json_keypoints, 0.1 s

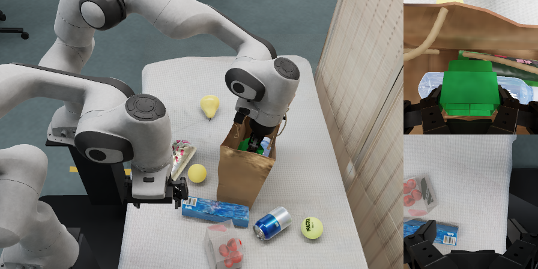R 329 -247 289, -2 -1 -100, -100 -1 2, 85. L 583 20 182, -16 5 -99, 33 94 -1, 56. Camera 444 -735 1108, -1 66 -75, 100 2 0
{"right": {"points": [331.5, -246.1, 409.2, 381.9, -246.5, 288.4, 277.0, -247.6, 290.2]}, "left": {"points": [602.6, 14.1, 300.1, 596.0, 55.7, 181.5, 570.7, -16.2, 182.2]}}

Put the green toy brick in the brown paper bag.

{"left": {"points": [602.6, 13.7, 295.8, 593.3, 45.7, 177.3, 575.0, -6.0, 177.4]}}
